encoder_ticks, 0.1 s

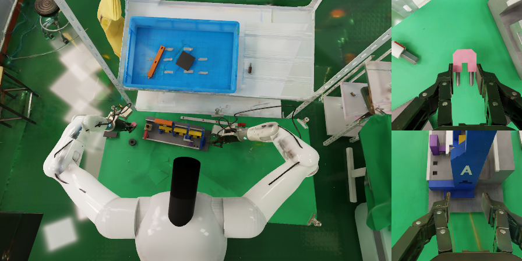R joints 104 -40 -112 67 -32 -44 -7, 396 -129 62, 13 63 -76, 98 -20 0, 42. L joints -101 37 81 -62 88 60 -59, 479 323 42, 27 -22 -94, -59 -81 2, 29. Camera 40 -42 1347, 30 -1 -95, -1 -100 1
3237,1591,775,2813,1682,1545,1964,42,895,2468,2972,1337,3048,2734,1375,29

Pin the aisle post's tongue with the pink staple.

3237,1591,775,2813,1682,1545,1964,42,847,2450,2974,1303,3052,2783,1348,0
